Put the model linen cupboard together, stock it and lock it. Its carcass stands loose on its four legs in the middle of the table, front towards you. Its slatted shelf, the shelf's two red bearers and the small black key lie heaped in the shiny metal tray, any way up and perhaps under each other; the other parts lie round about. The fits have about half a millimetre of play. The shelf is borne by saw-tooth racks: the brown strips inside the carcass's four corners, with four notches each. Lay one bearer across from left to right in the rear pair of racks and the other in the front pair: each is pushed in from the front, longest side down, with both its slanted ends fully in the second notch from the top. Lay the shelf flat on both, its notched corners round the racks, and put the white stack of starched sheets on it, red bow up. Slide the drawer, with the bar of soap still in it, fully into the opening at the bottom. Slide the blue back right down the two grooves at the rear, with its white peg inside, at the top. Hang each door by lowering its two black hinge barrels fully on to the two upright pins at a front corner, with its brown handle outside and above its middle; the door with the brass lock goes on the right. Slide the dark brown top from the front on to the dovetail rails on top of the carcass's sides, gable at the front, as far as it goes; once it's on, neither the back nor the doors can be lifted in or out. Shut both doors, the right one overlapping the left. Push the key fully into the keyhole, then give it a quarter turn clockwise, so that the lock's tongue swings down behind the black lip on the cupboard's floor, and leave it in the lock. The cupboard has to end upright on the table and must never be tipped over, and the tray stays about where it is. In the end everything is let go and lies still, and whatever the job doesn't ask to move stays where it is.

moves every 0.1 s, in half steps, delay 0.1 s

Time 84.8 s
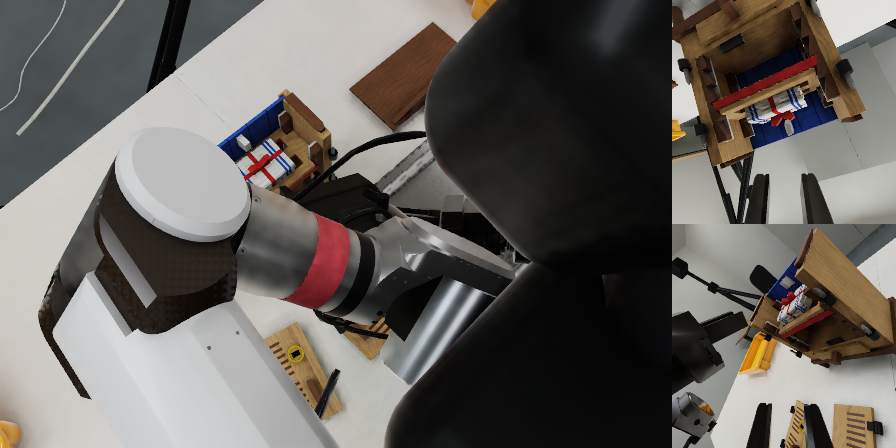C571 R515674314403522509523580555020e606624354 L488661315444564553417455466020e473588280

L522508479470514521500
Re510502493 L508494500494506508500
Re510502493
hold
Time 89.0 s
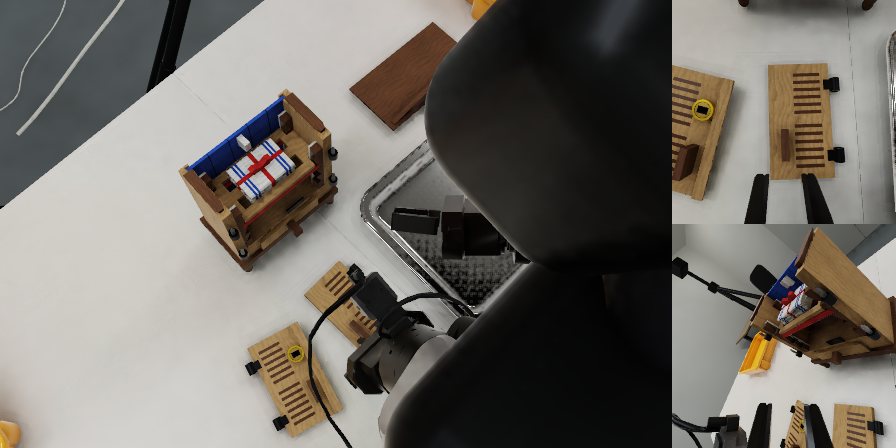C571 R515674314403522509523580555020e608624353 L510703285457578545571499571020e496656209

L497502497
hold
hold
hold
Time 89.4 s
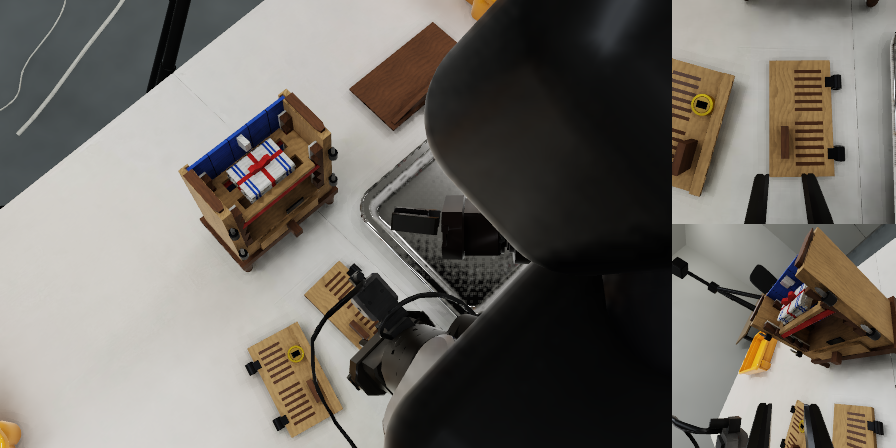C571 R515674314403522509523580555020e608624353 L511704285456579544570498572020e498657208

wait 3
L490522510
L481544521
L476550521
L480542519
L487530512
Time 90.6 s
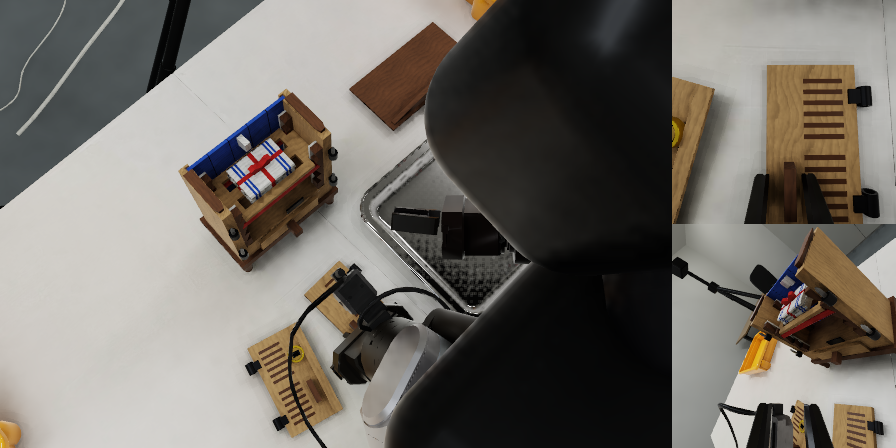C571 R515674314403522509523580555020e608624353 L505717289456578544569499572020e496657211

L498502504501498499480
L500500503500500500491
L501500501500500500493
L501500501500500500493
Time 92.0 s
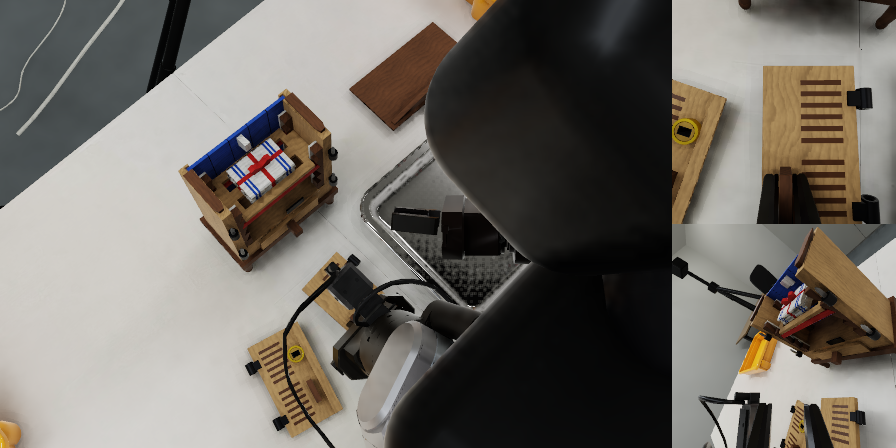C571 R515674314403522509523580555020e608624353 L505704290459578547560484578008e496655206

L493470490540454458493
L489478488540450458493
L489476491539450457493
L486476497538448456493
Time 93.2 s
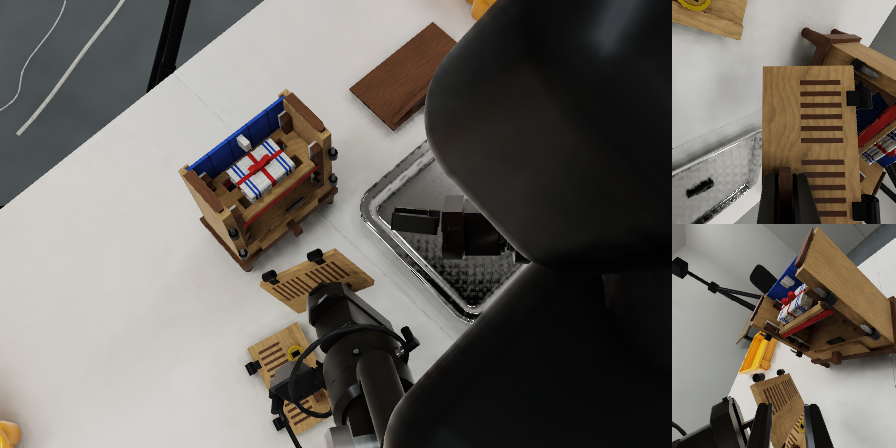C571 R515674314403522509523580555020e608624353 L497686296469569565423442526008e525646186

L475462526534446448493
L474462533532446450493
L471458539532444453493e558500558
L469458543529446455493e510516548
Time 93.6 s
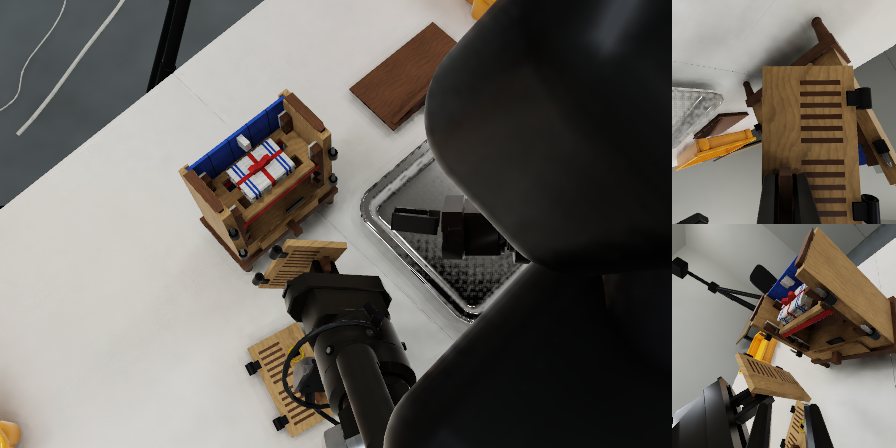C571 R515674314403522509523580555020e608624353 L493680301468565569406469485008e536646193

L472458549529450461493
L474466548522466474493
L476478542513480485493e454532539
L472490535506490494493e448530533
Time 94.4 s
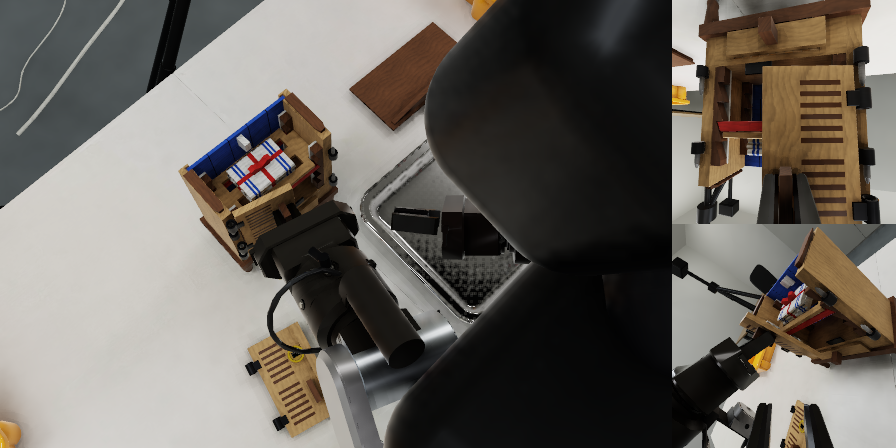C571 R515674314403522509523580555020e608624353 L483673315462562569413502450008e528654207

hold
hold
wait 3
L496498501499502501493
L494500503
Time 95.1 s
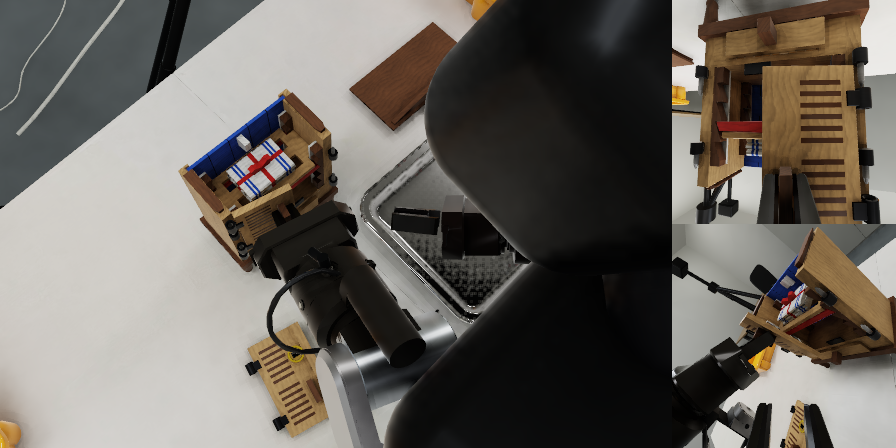C571 R515674314403522509523580555020e608624353 L483673315462562569413501451008e526654206

L494504503
L497510500497502500493e449510490
L499512499e441510487
L497510500
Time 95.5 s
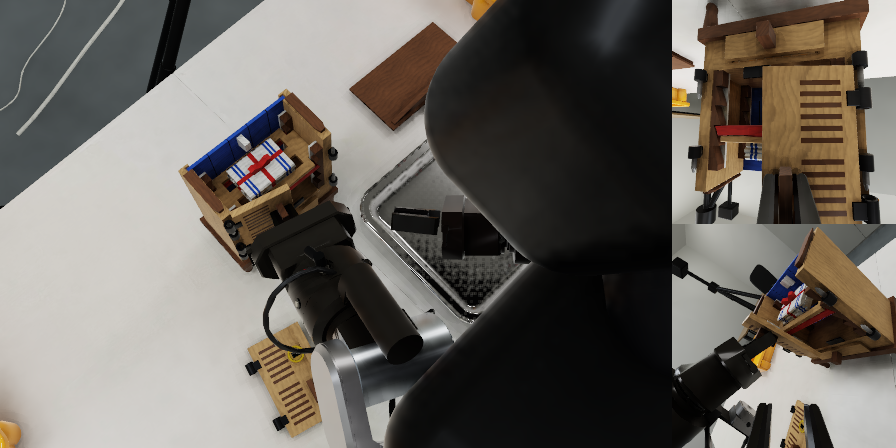C571 R515674314403522509523580555020e608624353 L483674315463563568413501451008e522655206

L500514500501500499493
L500514500e466502494
L497516497e456504492
L499518499
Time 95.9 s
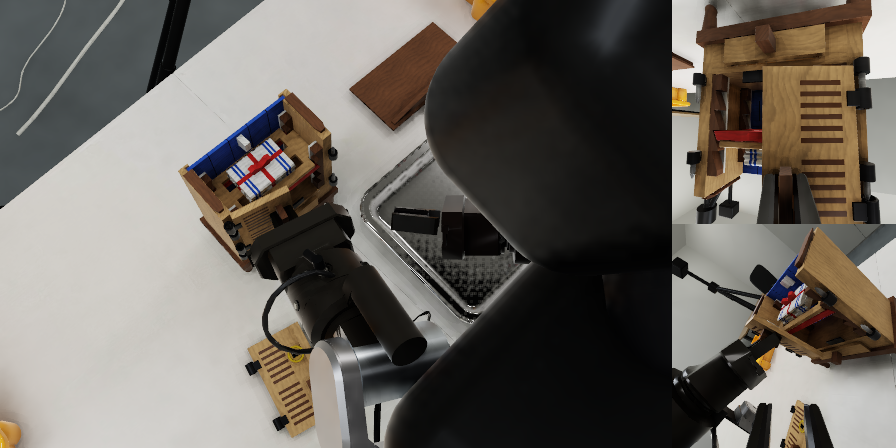C571 R515674314403522509523580555020e608624353 L482676315463562569412502452008e516656204

L499518499
L499520499
L499512499e476500498
L499506499e476500498
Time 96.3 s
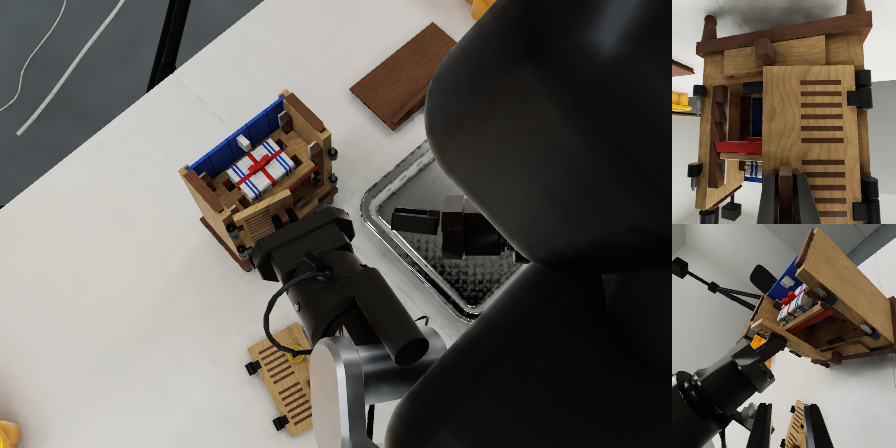C571 R515674314403522509523580555020e608624353 L483678315463562569412501452008e513656204

L499504499
L499504499
L499504499
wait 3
L499500499499500501516
L500500500499500501516
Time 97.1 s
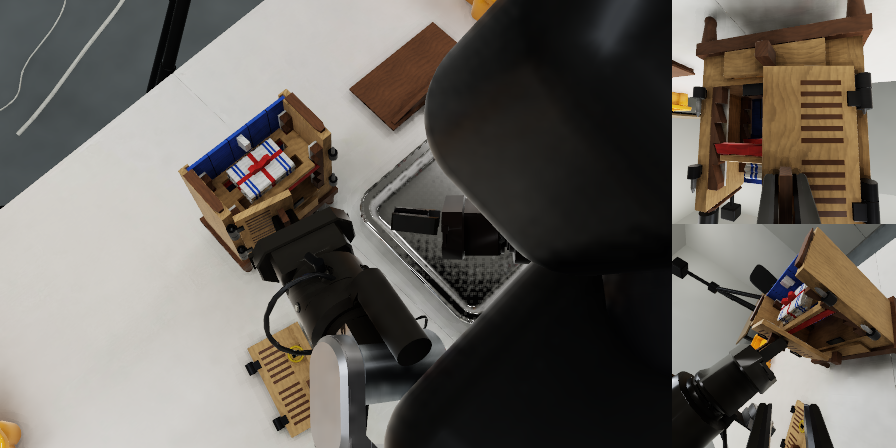C571 R515674314403522509523580555020e608624353 L483679315463562569412501452009e510656204

L500498500500500503513
Le487500501
L501498504500494500500e494502511
L498500507499490501500
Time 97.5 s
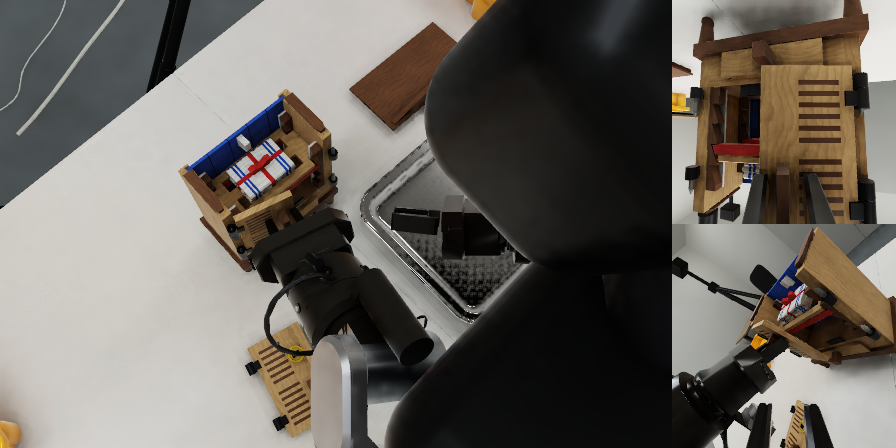C571 R515674314403522509523580555020e608624353 L482679315461562568413500450023e510656205

L503498511500488500500
L501498510501486499500
L503498509501488499500e490504524
L501500507499490499500e478504521
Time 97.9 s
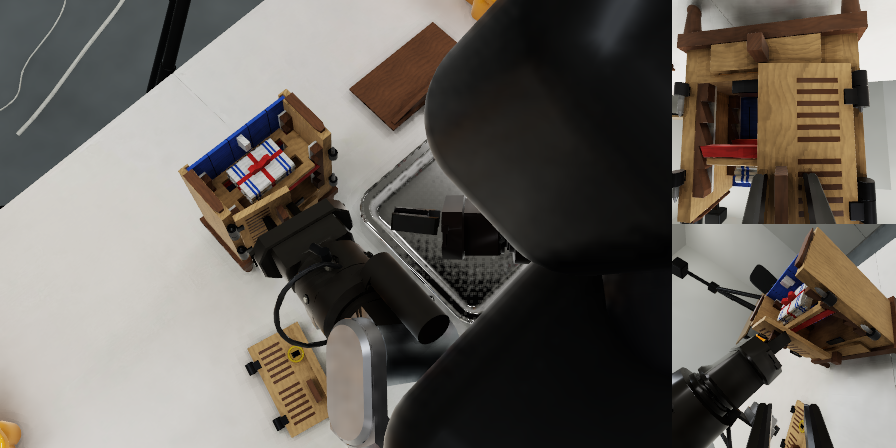C571 R515674314403522509523580555020e608624353 L481679316455562564418500443023e513657208

L498496510500492503500
L500496508501490501500
L501498507500490500500e495502521
L500498508500490500500e490504521
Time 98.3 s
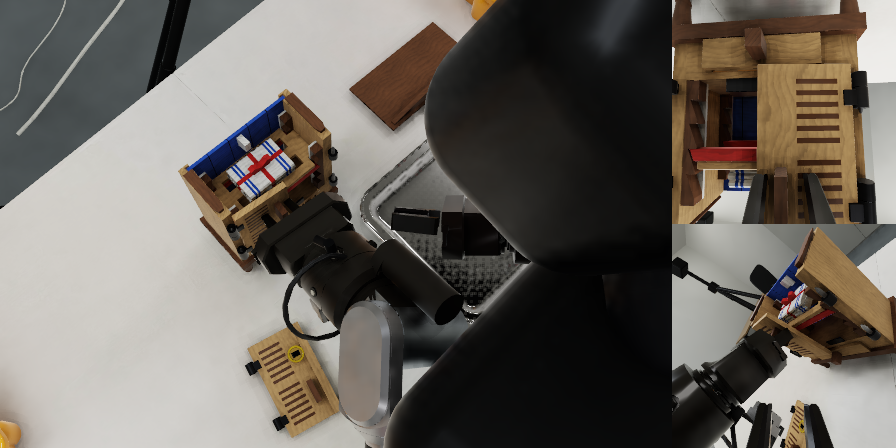C571 R515674314403522509523580555020e608624353 L481679318450562560424500435023e512658213

L498496510501494501500
L500498508500492500500
L501498504
L503496503
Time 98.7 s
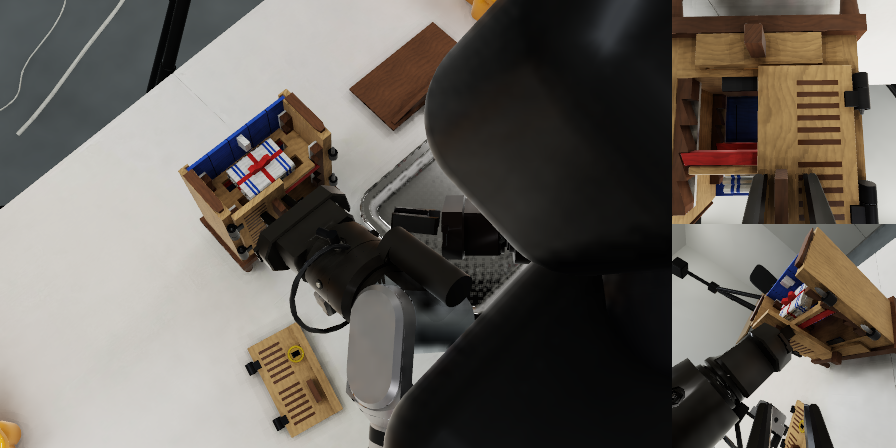C571 R515674314403522509523580555020e608624353 L480679319447562557427500432023e512658216

Le490500501
Le490500501
hold
hold
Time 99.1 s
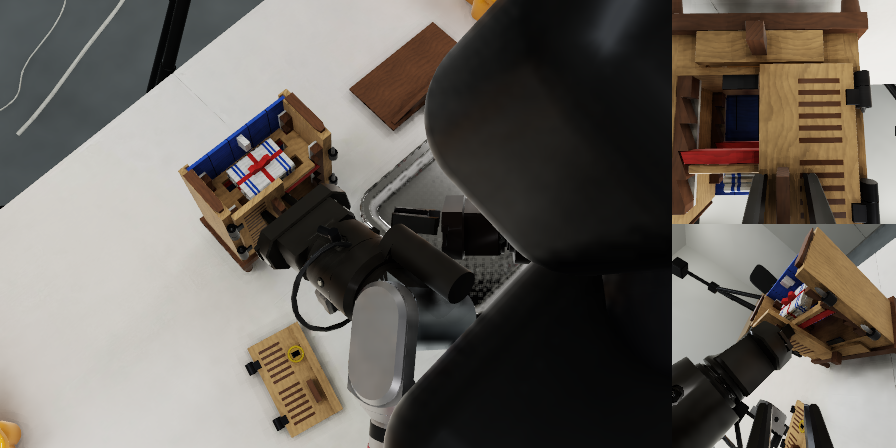C571 R515674314403522509523580555020e608624353 L480679319446562557427500432023e512658216

hold
L512490489
L522482476
L530476462
L535476453497502497500
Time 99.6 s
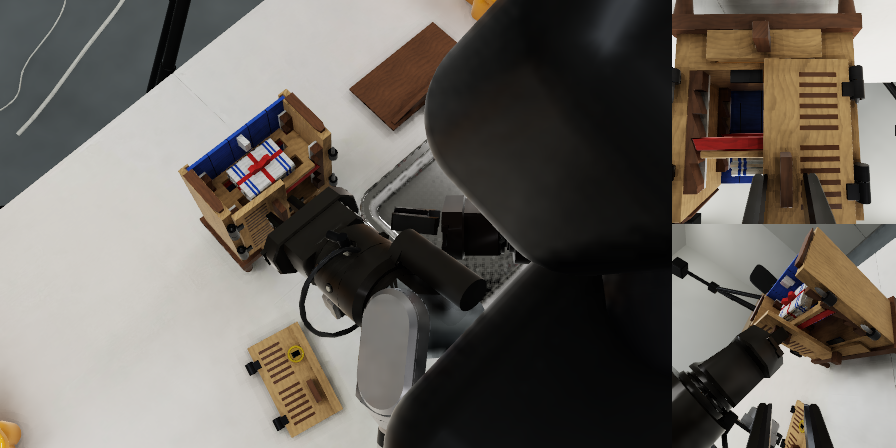C571 R515674314403522509523580555020e608624353 L483676316446562557427500432023e513658213

L531510426482506487500e494492445
L523544403471510478500e477488430
L515562391464512474500
L512566389461512474500
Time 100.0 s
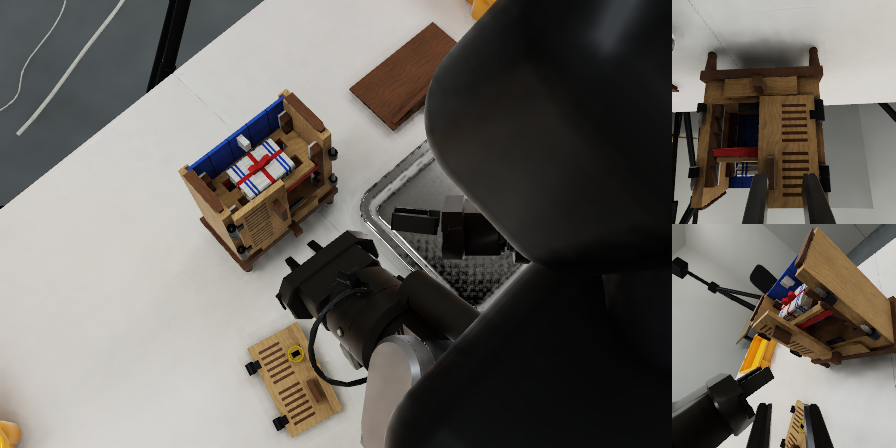C571 R515674314403522509523580555020e608624353 L489680300457575550423499436023e512656202

L508568387461512474500
L508568387460512472500
L505564393462510475500
L505558401464510477500
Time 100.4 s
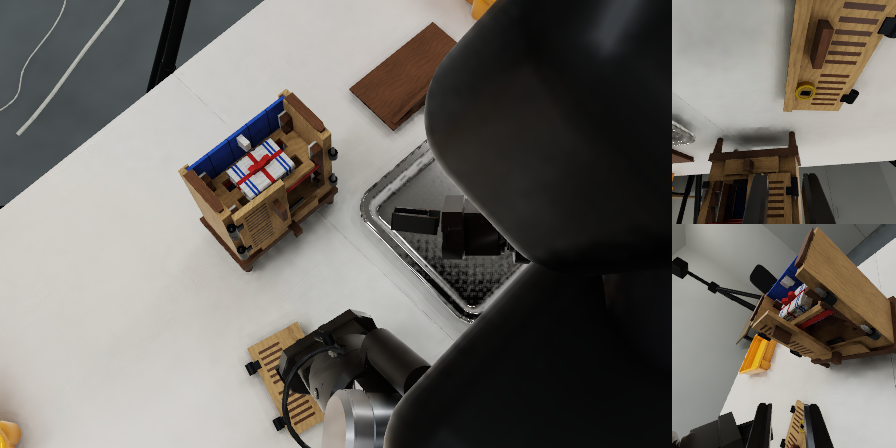C571 R515674314403522509523580555020e608624353 L493694278478593530417498445023e506651190

L503546422472508482500
L498530446482504490500e493486479
L499516470490502496500e505494487
L497506489
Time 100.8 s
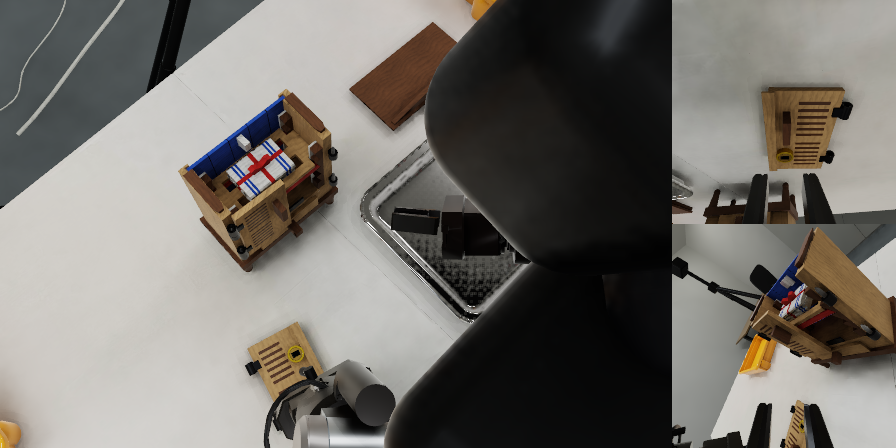C571 R515674314403522509523580555020e608624353 L494701265490599514414499449023e502648184

hold
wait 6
L497526508
L494550514
L493554515
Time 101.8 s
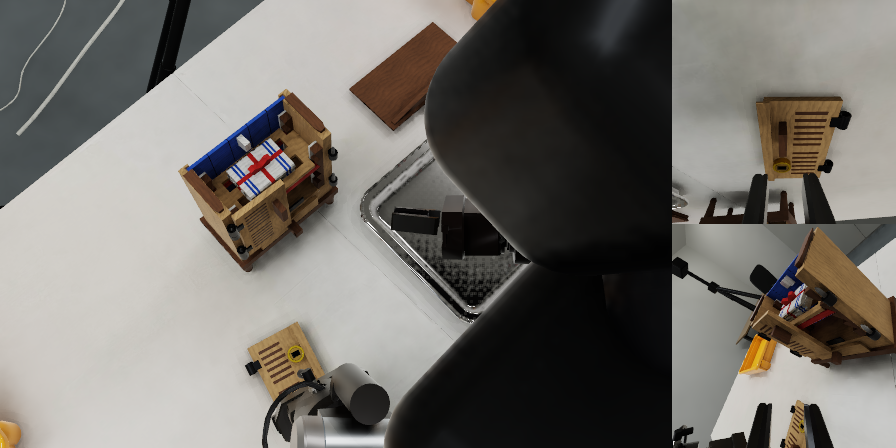C571 R515674314403522509523580555020e608624353 L493707265491599513414498449023e502648185

L493548515
L494534511
L497522508
L497516508
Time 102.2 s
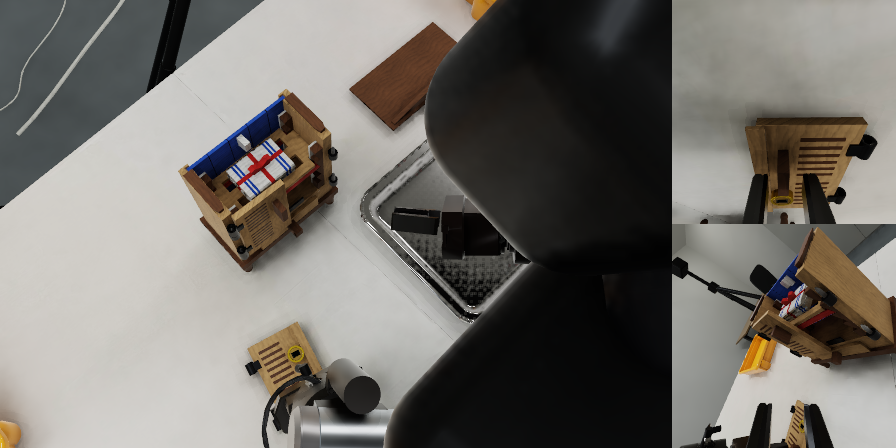C571 R515674314403522509523580555020e608624353 L492714267491599513414498449023e502649187

L497514508
L498508504501500499478
L500502503501500499478e510502502
L499500501500500500489e511500500
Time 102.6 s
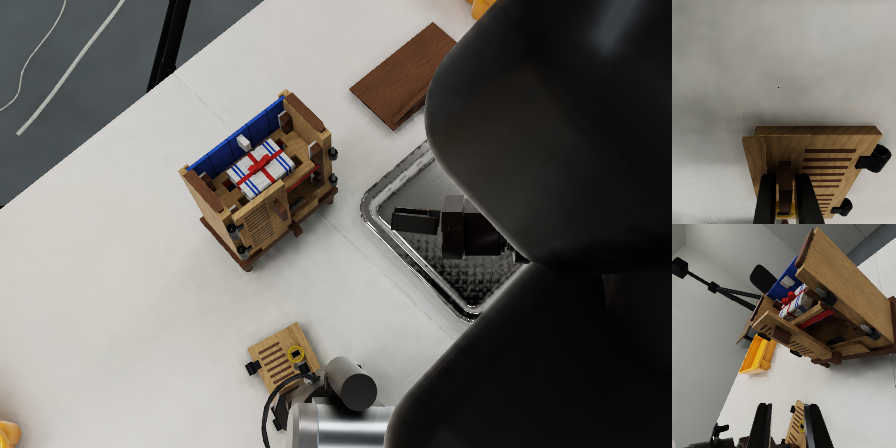C571 R515674314403522509523580555020e608624353 L491716268491599513414499450010e502650188

L501500501500500500493
L500500500501500501493
L499500499501500501493
hold
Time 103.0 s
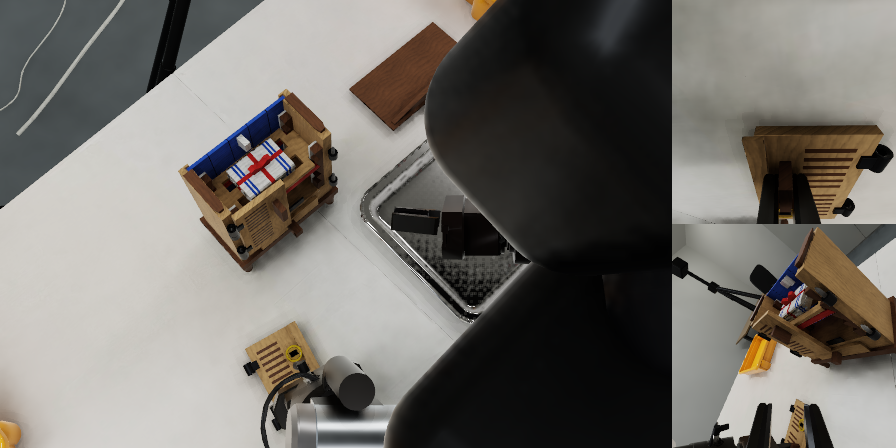C571 R515674314403522509523580555020e608624353 L491716268491599514414499449008e503650188

hold
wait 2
R518514505508494500500 L500470500
R538526511518488502500 L501442501
R565546518528484498500 L501426521501520516493
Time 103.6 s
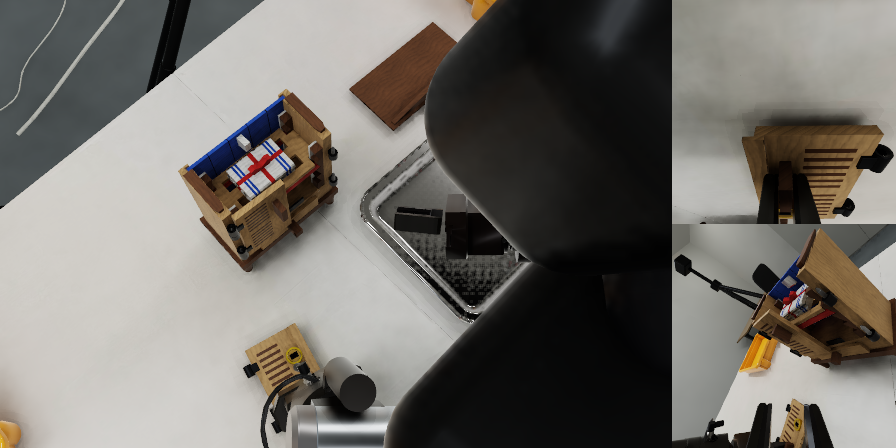C571 R517675315402520507520578559020e608624354 L492713267491599513414498450008e502650187

R577554523534480498500 L498426532501542533493
R566546520528484498500 L503444547501556544493
R548534515521488499500e527494491 L503464550499560548493e484510527
R524516505510494499500e524498488 L505470551496560551493e487512532
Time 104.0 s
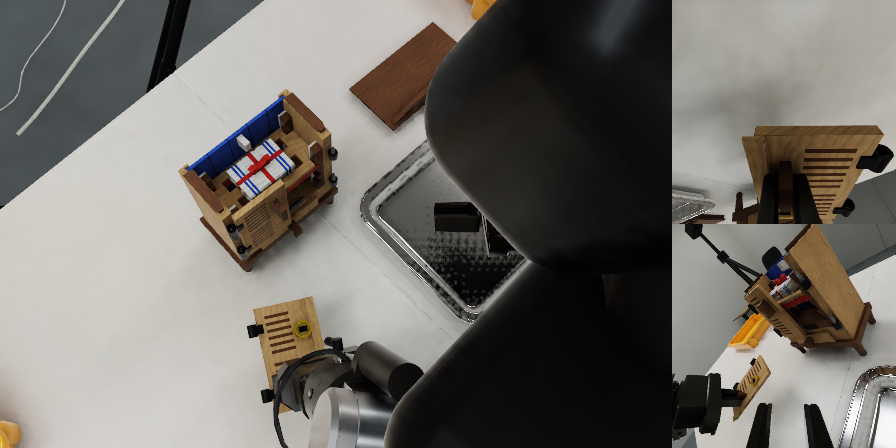C571 R530684318402520499513564576020e612620354 L491701273471594517406475478008e499651191

R510508504 L506468552493558551493
L506464552488556553493
L506462552486554555493
L507460554485552556493
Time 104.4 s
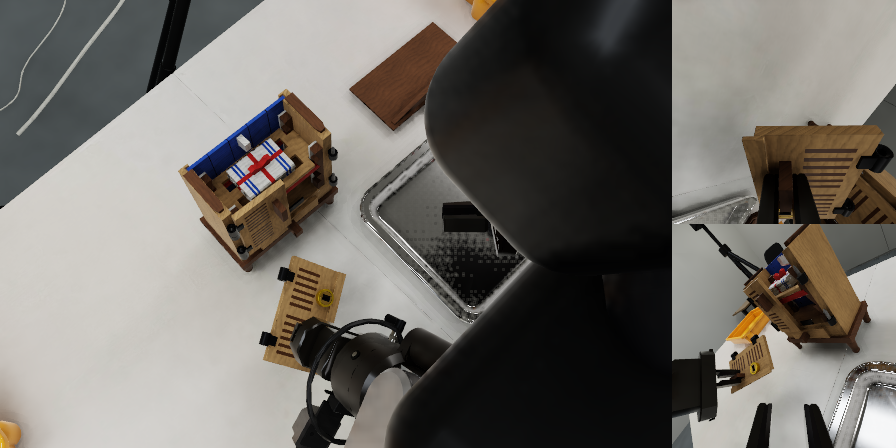C571 R532685319402521499512562578020e614620353 L492693284444578529426438525008e495654200

L506460552480550558493e500514552
L506462552476546559493e509514550
L506464550475544557493
Re510500493 L505464551472544560493
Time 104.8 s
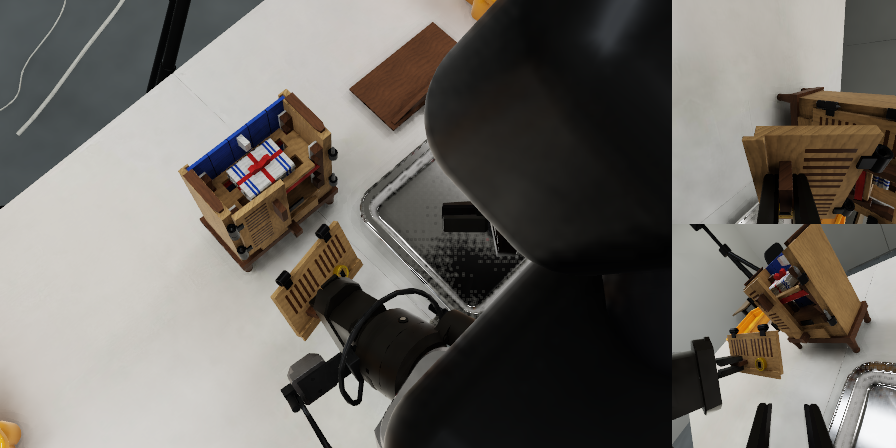C571 R532685319402521499512562578020e615620353 L493686293428556540471423557008e494656210

Re510500493 L502464548470540562493e506506541
L505464551468538562493e520506539
L505466551465534559493
L502460557463530563493
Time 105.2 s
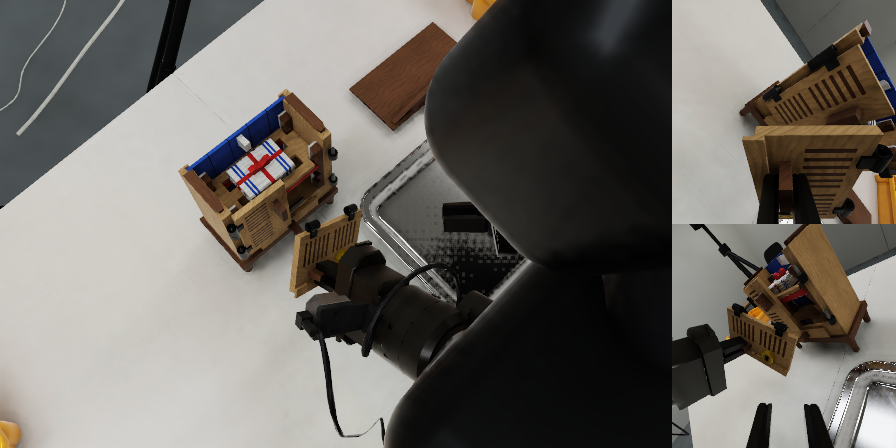C571 R532685319402521499512562578020e616620352 L494680302420534550523440577008e495657219

L502456562462528564493e516502554
L503456564462524561493e526502547
L502460559463520557493
L495468555474516545493
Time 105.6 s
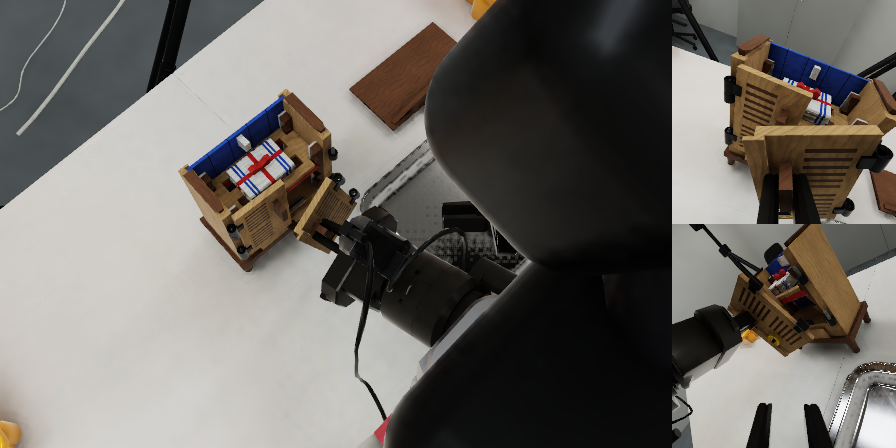C571 R532685319402521499512562578020e616620352 L494673313420515558554478581008e497657228

L491476548482510531493
L482490539493506515493e511500512
L475494538e511502503
L483502517
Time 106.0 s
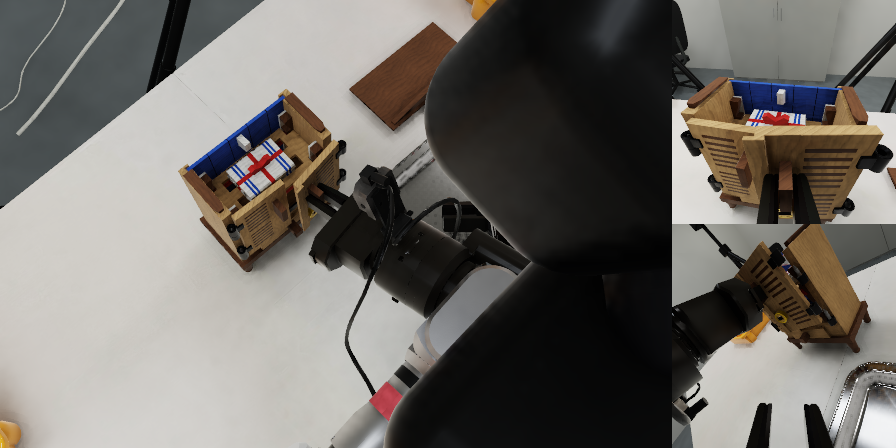C571 R532685319402521499512562578020e616620352 L491670322422507562562498578008e497656234

L494498508
L501496504
L501496504
L501496504
L501496504
L500496503
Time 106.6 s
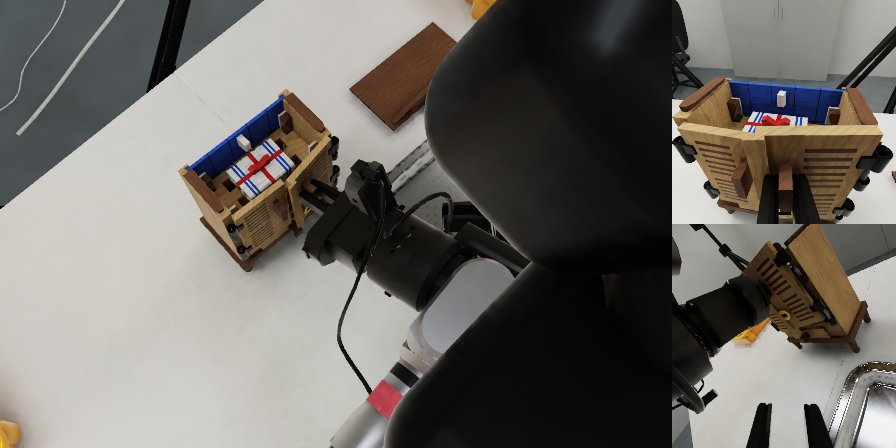C571 R532685319402521499512562578020e616620352 L490670323422507562562498578008e497656234

L499496501
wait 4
L499500501497498503493
L497502500
L497504500497498503493
L497508500
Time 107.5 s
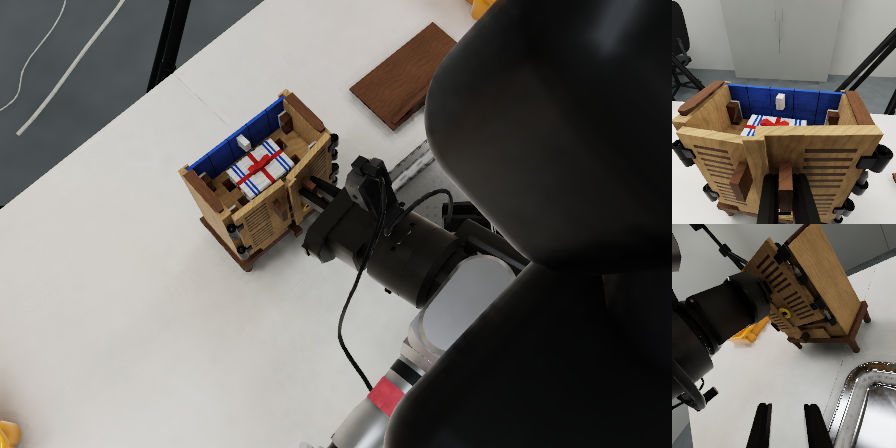C571 R532685319402521499512562578020e616620352 L490670323421506562562499579008e498656235

L499510499
L500512500497498500493
L501514501e513502496
L501516501e514502495
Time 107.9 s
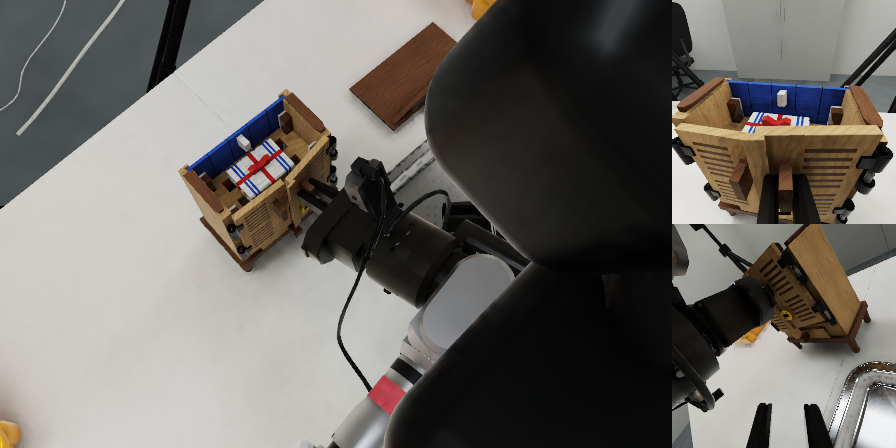C571 R532685319402521499512562578020e616620352 L489672323421506561561500579008e498656235

L500518497
L500520497
L500522497
L501528499
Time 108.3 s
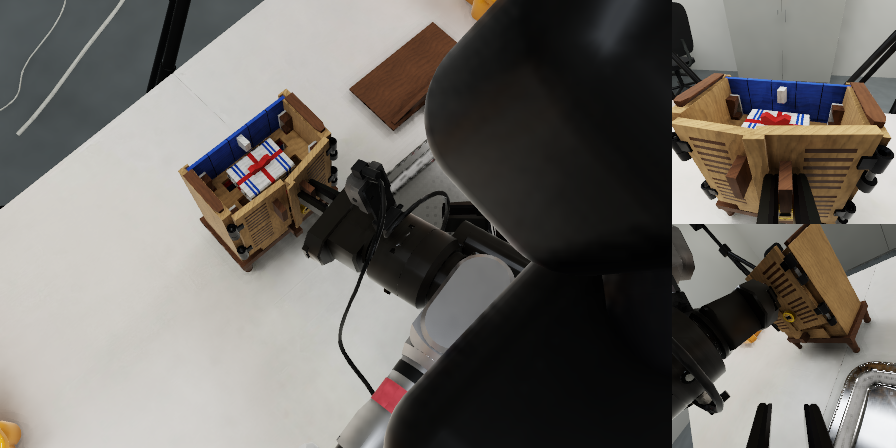C571 R532685319402521499512562578020e616620352 L489673324420505560560499580008e500656234

L501526499493502498493
L503516497
L500504497
L500504497
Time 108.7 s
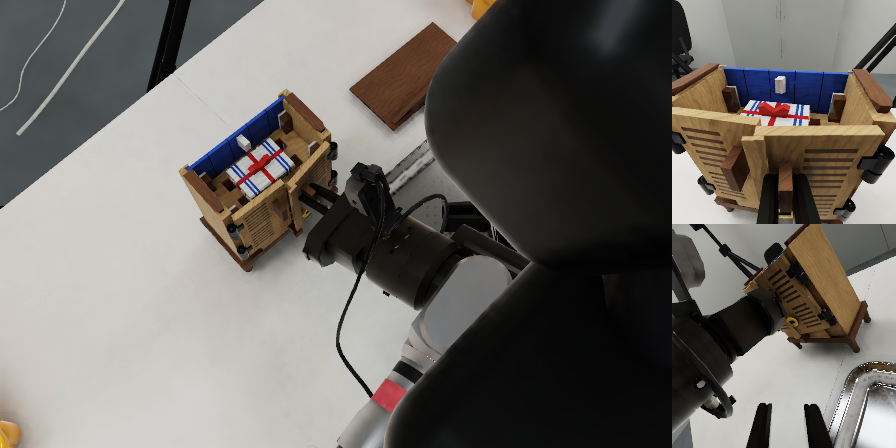C571 R532685319402521499512562578020e616620352 L489676324421507561561501579008e500657234

L500504497
L500504497
L500504497
L500504497
L500504497
hold
L499502499501500501516
L500500500503498500516
L500498500503500500513
L503496503
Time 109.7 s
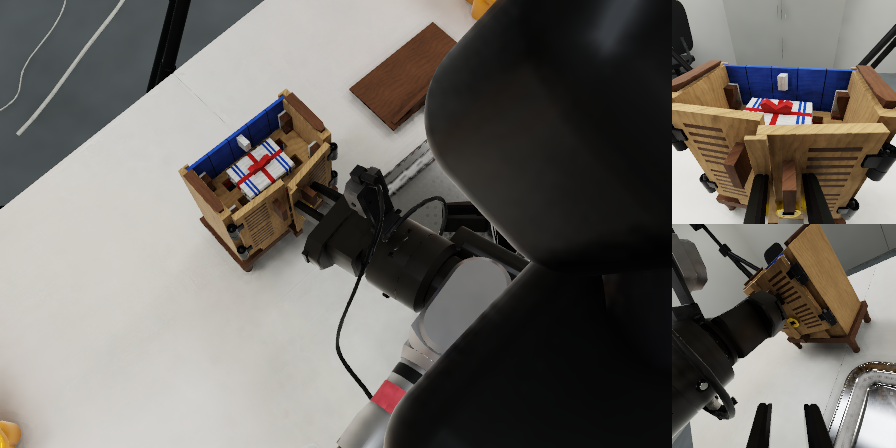C571 R532685319402521499512562578020e616620352 L489676323421507560560501580023e499657234

L498496504503506500500
L497496506501510501500
L494498506500512500500
L497496508501512499500
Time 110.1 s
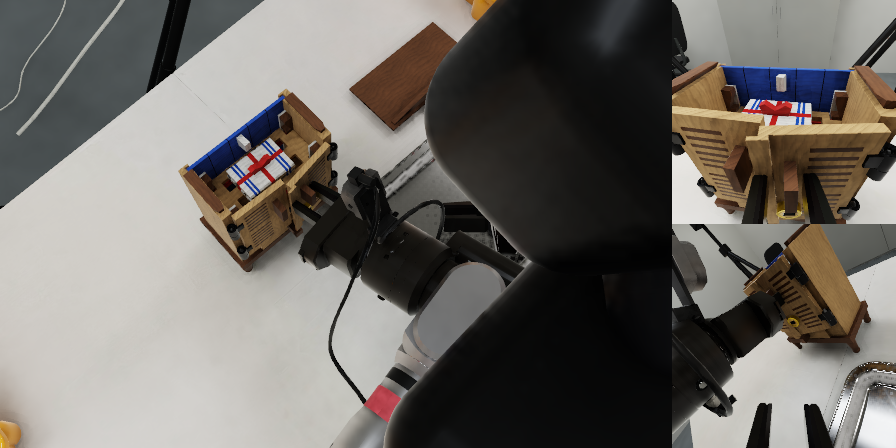C571 R532685319402521499512562578020e616620352 L488677323424507564565501576023e497656232

L496494510503512500500
L496494510503512500500
L496496507501510501500
L497494508501510501500e470492504
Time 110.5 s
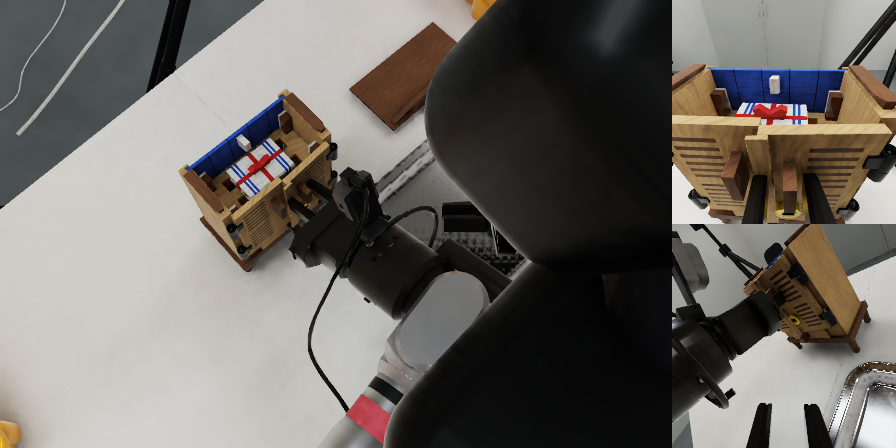C571 R532685319402521499512562578020e616620352 L487677324428507569569500572023e493656230

L497494508503510500500e469492505
L496492507503508500500
L500496506
L503496506
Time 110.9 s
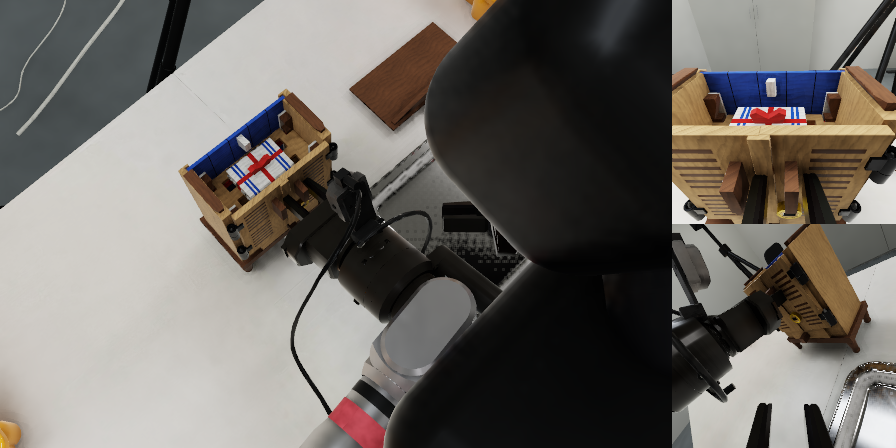C571 R532685319402521499512562578020e616620352 L486677325432507573573500569023e488655230

L503496506
L503496506
L503496506
L503496503
L501496501
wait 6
R500504503490506490500 L514496486
R500508506482512481500 L527492471
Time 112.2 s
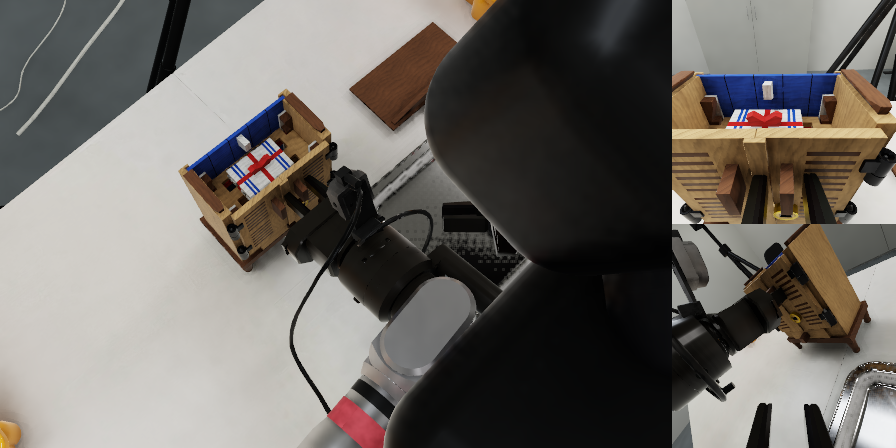C571 R532685319402522499514563577020e616619352 L487675325432506573574500568023e488655229

R500512508471518470500 L534492446504502502500
R500518514463524458500 L533490430510506502500
R500516523460528455500 L495496414527520502500
R497514528461530457500 L458498404542532504500
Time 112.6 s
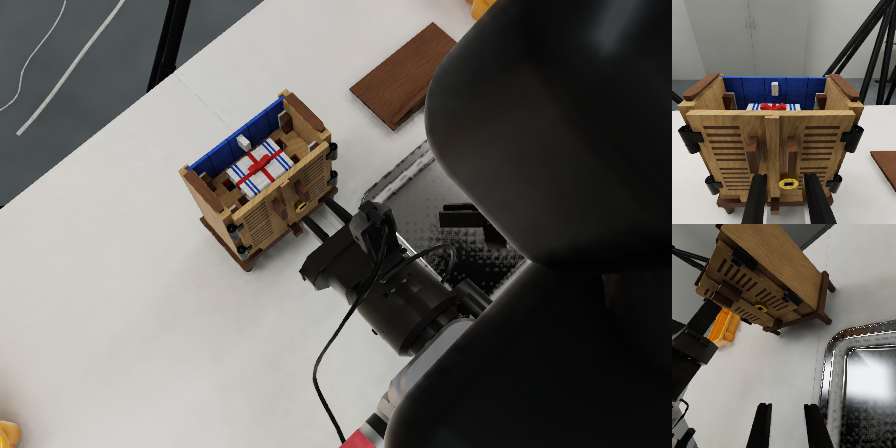C571 R533690322414551506546571553020e617613355 L492671313438496578578491562023e483652219

R496512542463534458500 L451508386534542501500
R493512554464538460500 L469510378523552492500
R493512571471540461500 L483516370507554482500
R491510578474542461500 L489520367496552479500
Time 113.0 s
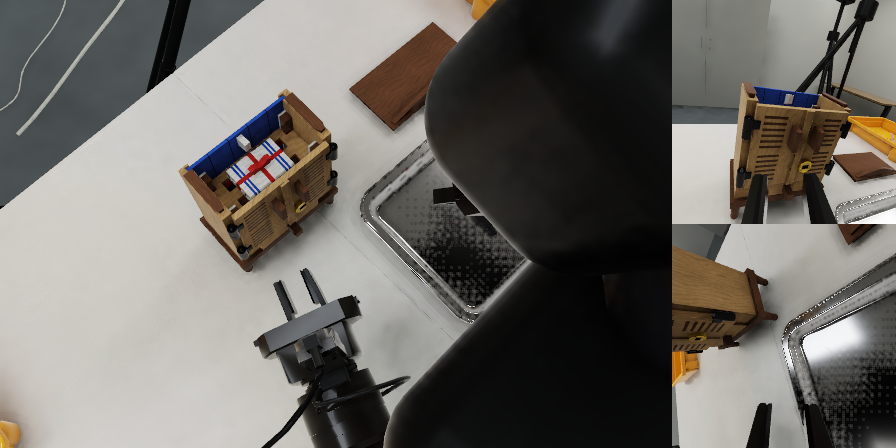C571 R534695333437577510577561518020e611604361 L485672289467481592592474528023e464638200

R492508590478546460500 L495516397492538483500
R491510600481548460500 L494514425489526488500
R492512610485552462500 L496506465494514494500
R491512612488554462500e443490513 L496504487e502488482
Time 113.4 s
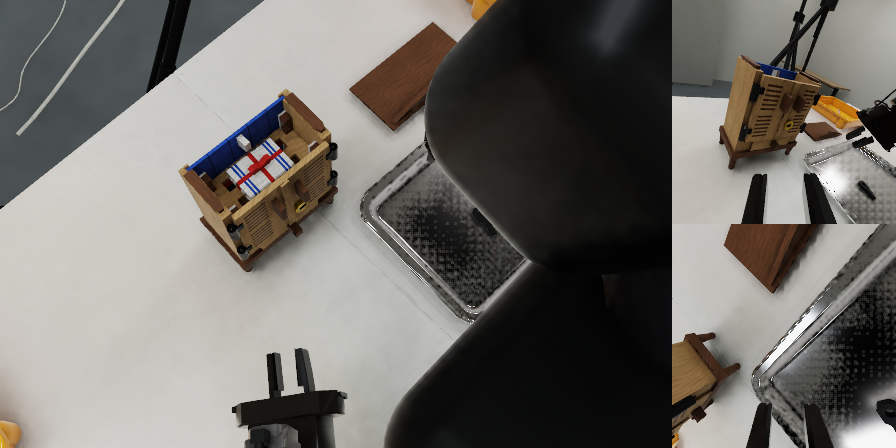C571 R535698351467594513591535479020e600598366 L485674273485488598593465510023e455624192

R491510609494554462500e439508509 Le507500485
R491512603497554462500 L497504494
R492512599499552465500 L497502497
R492510596502552465500
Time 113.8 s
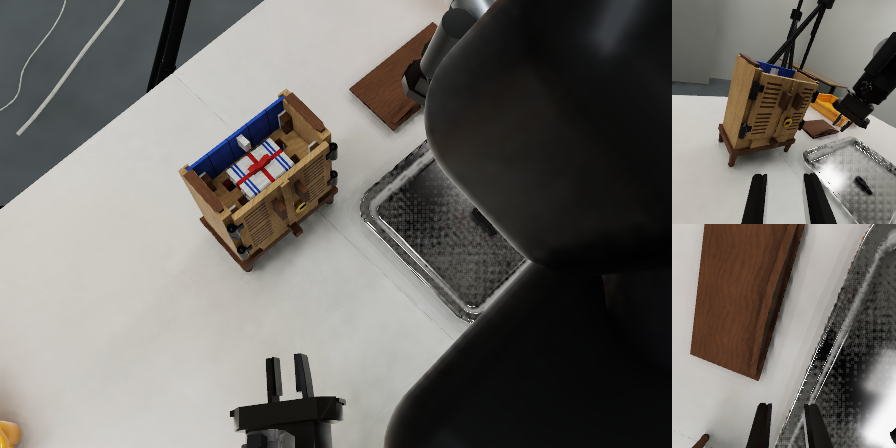C571 R535701370497599516585511448020e588599368 L485674273486488598593465509023e456623190

R494508575501540472500
R490504551502526482500
R497502525502514490500
R497500506
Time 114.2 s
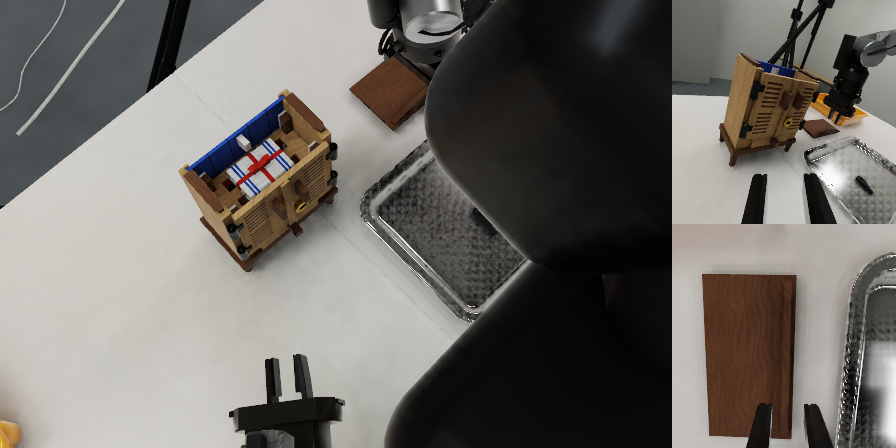C571 R534702383519597515569498428020e576603367 L485674273485488598593465510023e456623190

hold
hold
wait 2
R504524504
R510550510
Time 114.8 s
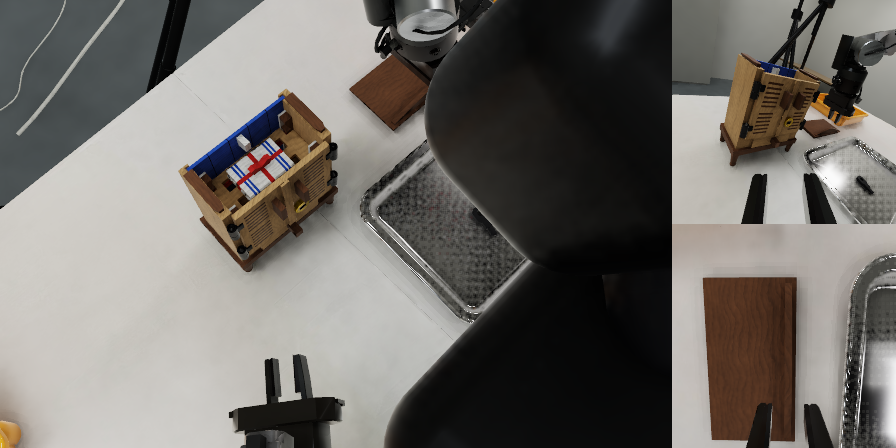C571 R534703384519597514568497427020e574604366 L485674273485488598593465510023e456623190

R518558510
R517552509
R510536507
R507526504
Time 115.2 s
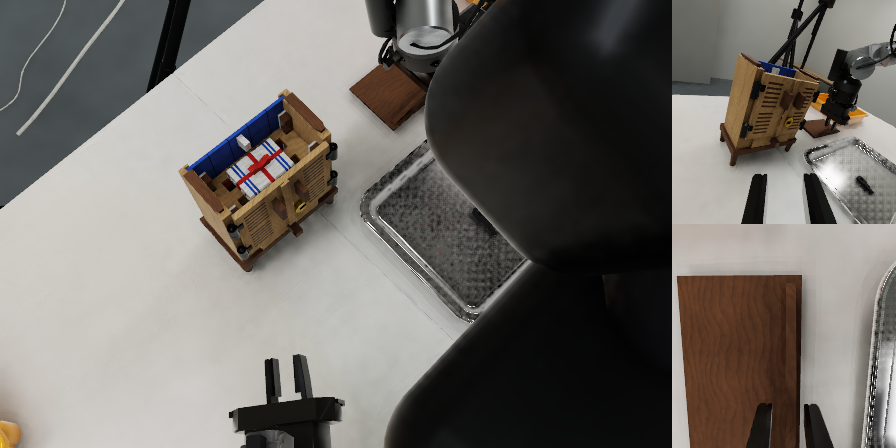C571 R536713386520597514568497427020e573610364 L485674273485488598593465510023e456623190

R507518504
R508518503
R506512503500498500480
R503506500500498500480
